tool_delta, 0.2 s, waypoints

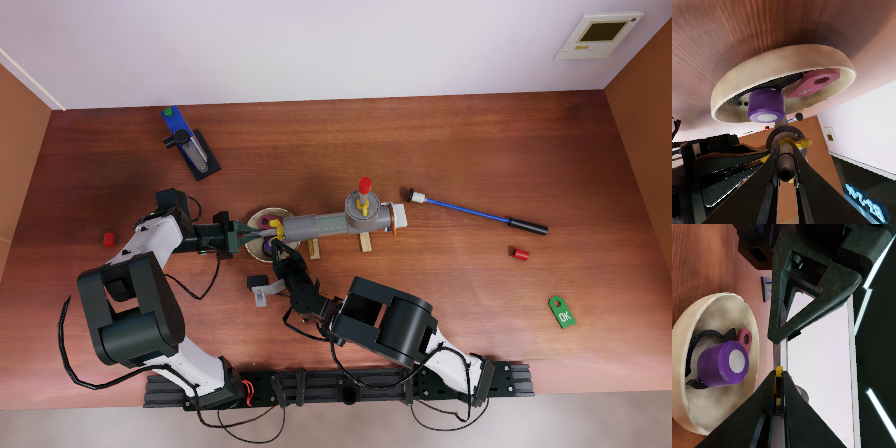R -145 822 261, -51 7 86, -1 -100 7, 6. L -190 823 286, 80 55 25, -13 -25 96, 14. Camera 903, -1 94 35, 100 1 0

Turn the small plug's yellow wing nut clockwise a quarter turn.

R505497493501502497494 L503505502509500487486
